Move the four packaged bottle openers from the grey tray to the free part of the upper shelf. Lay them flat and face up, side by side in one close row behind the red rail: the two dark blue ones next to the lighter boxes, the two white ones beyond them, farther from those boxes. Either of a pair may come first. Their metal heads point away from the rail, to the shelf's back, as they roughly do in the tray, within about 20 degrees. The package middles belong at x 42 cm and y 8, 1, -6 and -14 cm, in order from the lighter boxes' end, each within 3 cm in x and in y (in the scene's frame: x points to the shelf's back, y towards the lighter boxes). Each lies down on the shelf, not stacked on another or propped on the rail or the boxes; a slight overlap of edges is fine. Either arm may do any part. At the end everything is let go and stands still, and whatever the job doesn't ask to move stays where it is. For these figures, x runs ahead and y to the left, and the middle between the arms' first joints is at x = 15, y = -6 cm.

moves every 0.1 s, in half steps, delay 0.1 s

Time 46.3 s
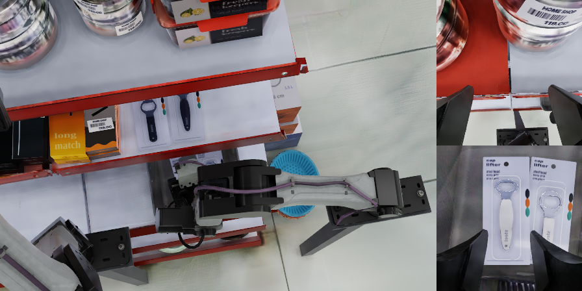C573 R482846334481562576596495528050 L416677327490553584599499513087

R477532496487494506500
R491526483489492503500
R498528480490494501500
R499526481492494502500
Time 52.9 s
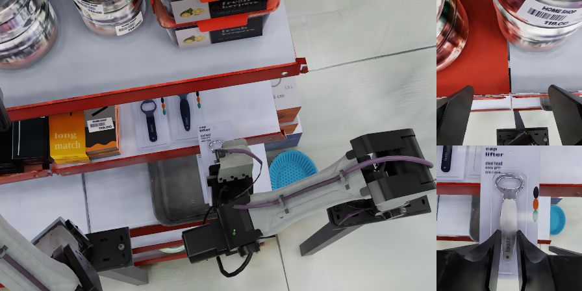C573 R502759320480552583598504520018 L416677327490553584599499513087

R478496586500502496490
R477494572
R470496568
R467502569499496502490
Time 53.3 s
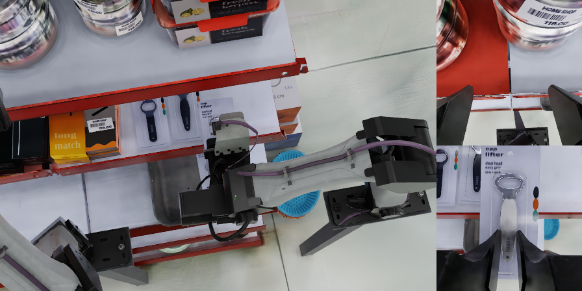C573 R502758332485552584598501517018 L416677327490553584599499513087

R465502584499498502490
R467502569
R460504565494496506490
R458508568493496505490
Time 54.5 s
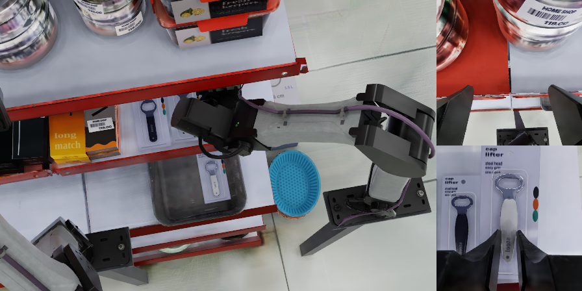C573 R501764361490558581599498513018 L416677327490553584599499513087

R474558489487492506490
R472552493490494506490
R471548497492496507490
R471546497492496507490
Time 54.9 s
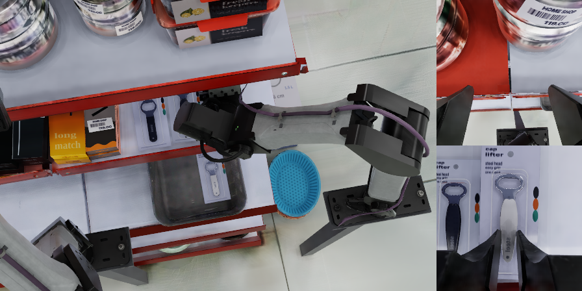C573 R501771359490561579599497515018 L416677327490553584599499513087

R474546497492496507490
R474540497493496508490
R476540498493496508490
R478540499493496505490
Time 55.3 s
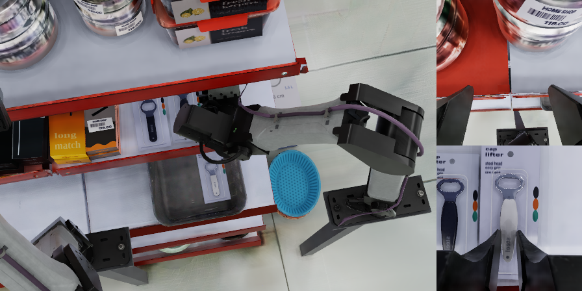C573 R501773359490561578599497515018 L416677327490553584599499513087

R478540499492496502490
R476538498494496503514
R476532498493496505511
R475526499493498508509
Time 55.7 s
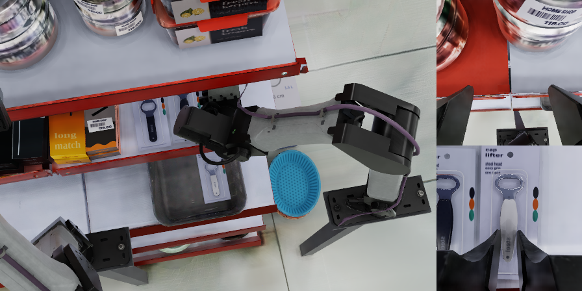C573 R501775359491562578599496515024 L416677327490553584599499513087

R475526499494496506500
R475526499494496506500
R475526499494496506500
R478522499494498506500
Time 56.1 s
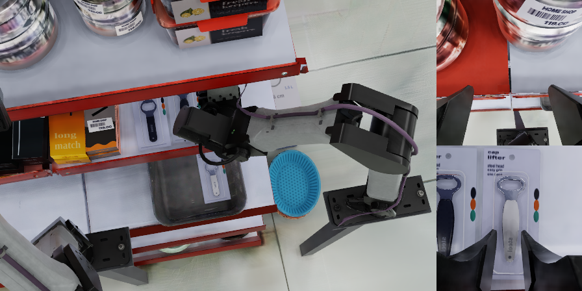C573 R501776359490562578599497515029 L416677327490553584599499513087

R485514498495498504500
R490514497495498501500
R492514498493498500500
R493514496493498500500
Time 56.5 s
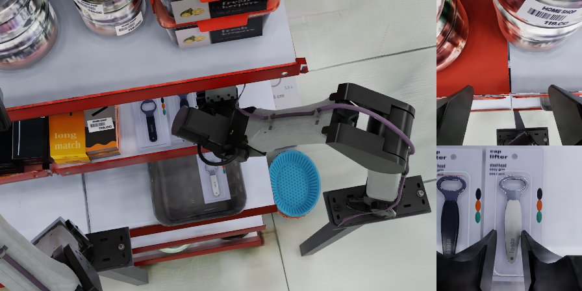C573 R499777359489562578599499515029 L416677327490554584599499513087

R491514495493498500500
R492514493493498500500
R492514493493498500500
R494514494493498500500
R494514494494498499500
R490510494494498499500
R483506493494496499500
R482502492494498499500
R484500491494498499500
R489500491
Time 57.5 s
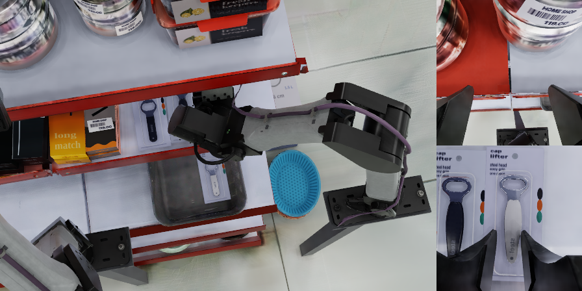C573 R496776360488562577599500516029 L416677327490554584599499513087

R492498491
R493498492
R494498490
R496498491
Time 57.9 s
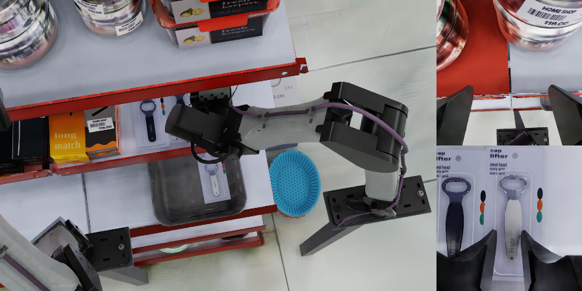C573 R496777360488563577599499516029 L416677327490554584599499513087

R498498492
R498498492
R496498491
R498498492
R499498495
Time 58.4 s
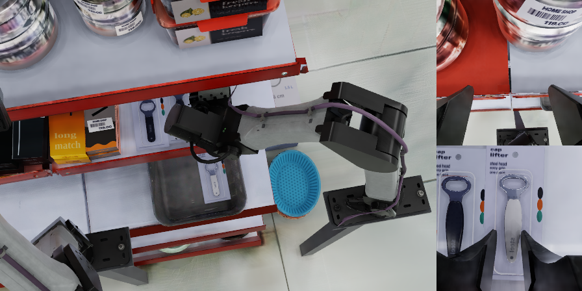C573 R495777359488564576599499516029 L416677327490554584599499513087

hold
hold
hold
hold
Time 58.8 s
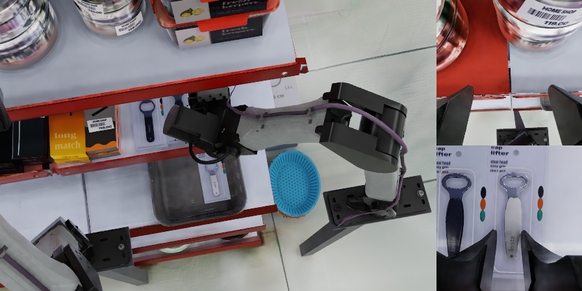C573 R495777358488564576599499517029 L416677327490554584599499513087

R495476501503500506500
R491454499503500511500
R491436492505500515521
R492418486507500516521
R498404460512500511513
R507402440514502504500
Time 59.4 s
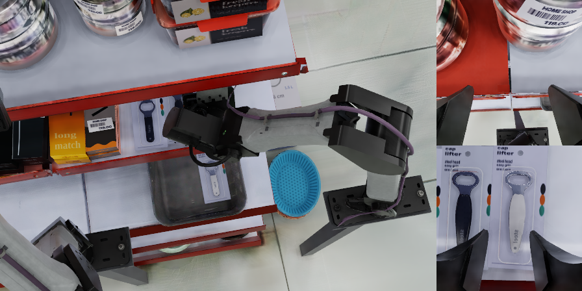C573 R494772355485564575598502518049 L416677327490554584599499513087

R518426425514504499500
R530452425514508496500
R539472432514512496500
R537476464513512498500
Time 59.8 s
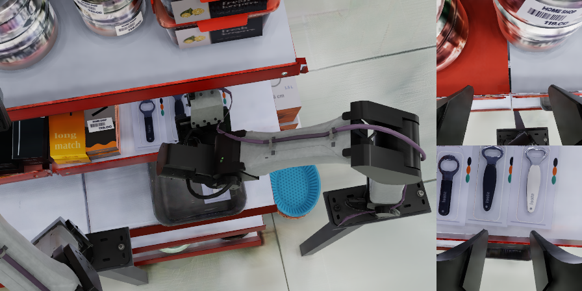C573 R492764338481562576598502522049 L416677327490554584599499513087

R530500476513512498500
R528528479513512498500
R524550470514510496500
R521544475512506495500
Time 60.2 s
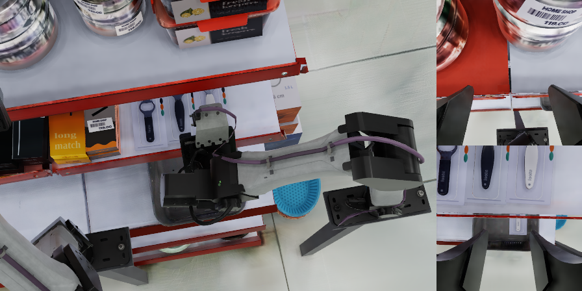C573 R493766332483561577598503519049 L416677327490554584599499513087

R524554491512506495500
R528562504512506495500
R528582504512506495500
R518570501511502497500
